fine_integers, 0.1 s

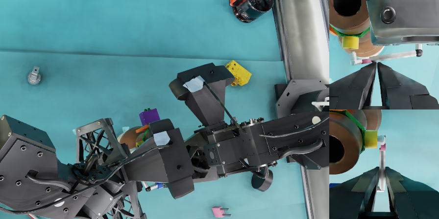R -78 -66 141, 2 -2 -100, 28 -96 2, 4. L -83 29 128, 14 -56 -81, -96 -27 1, 0. Camera -114 199 696, 19 -38 -90, -9 -92 37
-7811,-6611,14050,30934,4362,221,379,-8346,2861,12837,21328,-16171,6715,0

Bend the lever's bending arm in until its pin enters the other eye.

-7816,-6586,14050,30938,4362,221,0,-8148,2065,13019,21323,-16121,6779,0
